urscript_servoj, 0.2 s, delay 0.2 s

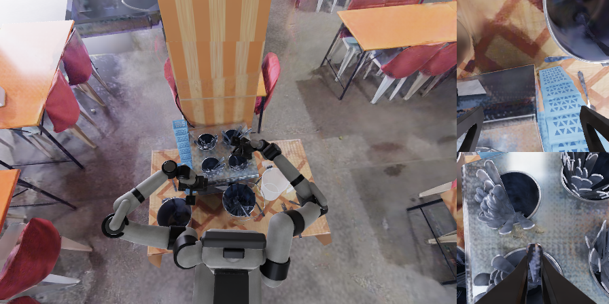R joints -38 39 -32 -113 12 38 -66, 487 -1 322, 2 70 -71, 100 1 4, 12. L joints 51 114 81 -133 13 -49 -82, 307 188 268, 1 1 -100, -2 100 1, 89. Camera -121 23 1398, 50 0 -87, 4 -100 2
servoj([-0.6590, 0.6828, -0.5599, -1.9775, 0.2138, 0.6677, -1.1565]) # right
rq_move(222) # right
servoj([0.8825, 1.9956, 1.4076, -2.3258, 0.2299, -0.8508, -1.4300]) # left
rq_move(3) # left

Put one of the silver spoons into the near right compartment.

servoj([-0.6251, 0.6814, -0.5715, -1.9543, 0.1825, 0.6189, -1.1362]) # right
rq_move(240) # right
rq_move(1) # left
